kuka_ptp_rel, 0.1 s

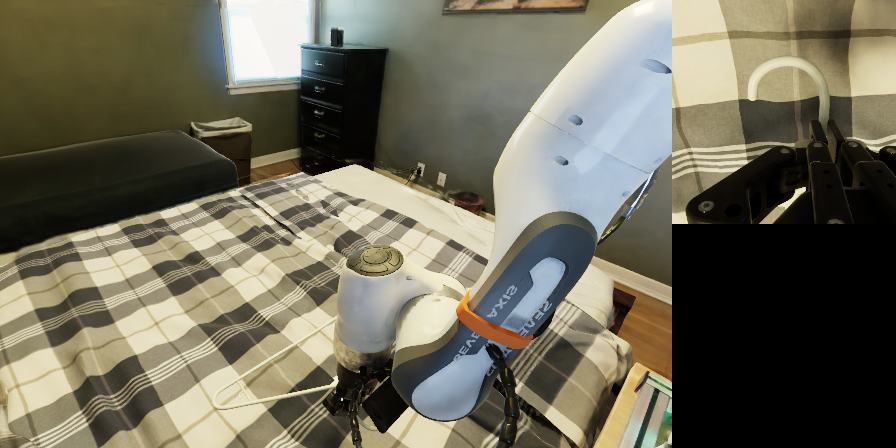R joints 30 24 4 -137 -5 161 36, 409 290 133, 1 1 -100, -4 100 1, 7. Camera 189 540 721, 65 -56 -52, -63 -77 4

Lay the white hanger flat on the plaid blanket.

PTP_REL {A1 0.51, A2 2.19, A3 -0.34, A4 1.01, A5 -0.18, A6 1.21, A7 0.38}
GRIP(0.0)
